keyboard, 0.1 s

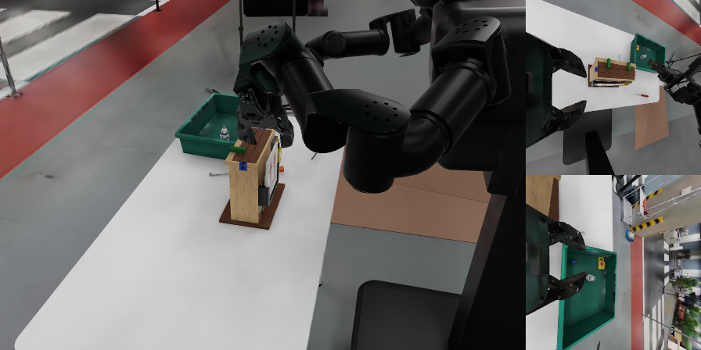R -60 669 1435, -74 65 18, 24 0 97, 56. L 13 556 1001, 12 86 49, 97 -1 -22, 59. Camera 837, 0 54 84, 100 0 0

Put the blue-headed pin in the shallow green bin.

R> d1 r2 s1
